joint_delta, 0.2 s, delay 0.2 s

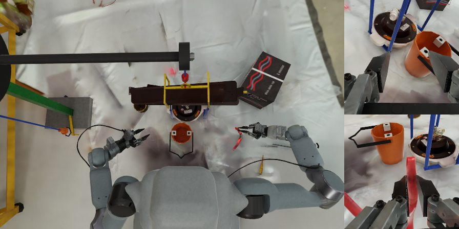R joints -59 22 -14 70 44 36 -64, 302 -303 226, 15 88 -46, 98 -17 -1, 13. L joints 101 -66 -56 -108 -14 18 66, 279 231 267, 49 -71 -51, -67 -68 30, 49. Camera 127 -7 1591, 19 7 -98, 1 -100 -6

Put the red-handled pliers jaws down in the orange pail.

R346394559752552392774487 L500500500500500500500501
